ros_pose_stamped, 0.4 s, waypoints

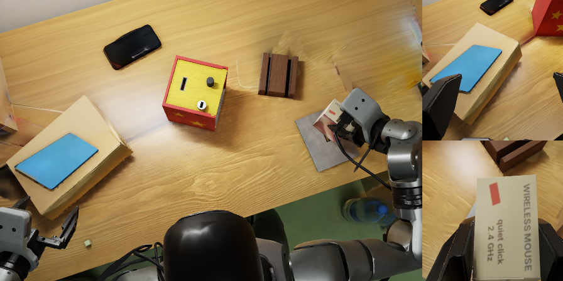R 260 -284 116, 49 41 -77, 65 -76 1, 39. L 159 281 230, 74 -31 -59, -35 -93 4, 82. Camera 97 10 942, 19 -3 -98, -15 -99 0
right_pose: {position: {x: 0.2600, y: -0.2844, z: 0.1161}, orientation: {x: -0.882, y: -0.330, z: -0.319, w: 0.112}}
right_gripper: {position: 0.0394}
left_pose: {position: {x: 0.1591, y: 0.2812, z: 0.2300}, orientation: {x: 0.880, y: -0.151, z: 0.440, w: 0.100}}
left_gripper: {position: 0.0818}

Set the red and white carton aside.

right_pose: {position: {x: 0.2637, y: -0.3168, z: 0.1262}, orientation: {x: -0.906, y: -0.250, z: -0.330, w: 0.088}}
right_gripper: {position: 0.0000}
